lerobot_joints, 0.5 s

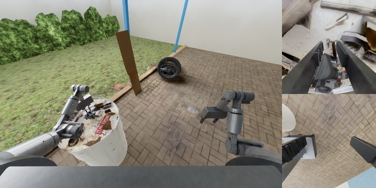R joints 120 -59 -71 -103 9 141 -8, 467 -541 154, -1 -3 -100, 0 -100 3, 96. L joints 41 76 -90 -57 -2 107 -60, 654 536 55, 0 0 -100, 80 -60 0, 27. Torso joints 204. Base. Camera 58 1 850, 73 0 -69, 0 -100 0
{"right_j1.pos": 120.3, "right_j2.pos": -59.3, "right_j3.pos": -70.9, "right_j4.pos": -103.3, "right_j5.pos": 9.2, "right_j6.pos": 140.9, "right_j7.pos": -8.1, "right_grip.pos": 100, "left_j1.pos": 41.0, "left_j2.pos": 75.9, "left_j3.pos": -90.4, "left_j4.pos": -56.6, "left_j5.pos": -1.7, "left_j6.pos": 107.5, "left_j7.pos": -59.8, "left_grip.pos": 29, "t1.pos": 204.0, "forward.pos": 0.0, "left.pos": 0.0, "turn_left.pos": 0.0}

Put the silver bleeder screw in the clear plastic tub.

{"right_j1.pos": 120.3, "right_j2.pos": -59.3, "right_j3.pos": -70.9, "right_j4.pos": -103.3, "right_j5.pos": 9.2, "right_j6.pos": 140.9, "right_j7.pos": -8.1, "right_grip.pos": 100, "left_j1.pos": 42.0, "left_j2.pos": 76.2, "left_j3.pos": -90.6, "left_j4.pos": -57.4, "left_j5.pos": -1.5, "left_j6.pos": 107.2, "left_j7.pos": -60.3, "left_grip.pos": 25, "t1.pos": 204.0, "forward.pos": 0.0, "left.pos": 0.0, "turn_left.pos": 0.0}
